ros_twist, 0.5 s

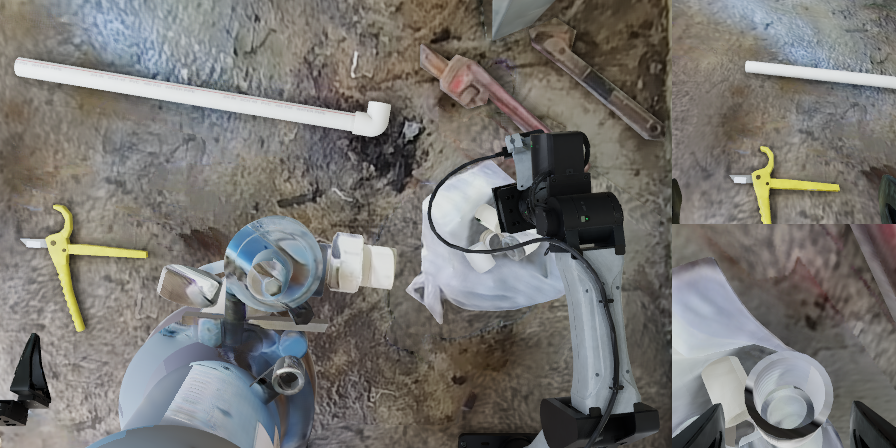R 450 -191 109, 5 -7 -100, 26 -96 8, 62. L 273 511 307, 84 0 -55, 1 -100 2, 98. Camera 497 129 1060, -10 -4 -99, 2 -100 4

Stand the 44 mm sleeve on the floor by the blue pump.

right_twist: {linear: {x: -0.001, y: -0.001, z: -0.036}, angular: {x: 0.00, y: 0.00, z: 0.00}}
right_gripper: {position: 0.062}
left_twist: {linear: {x: 0.000, y: 0.000, z: 0.000}, angular: {x: 0.00, y: 0.00, z: 0.00}}
left_gripper: {position: 0.098}
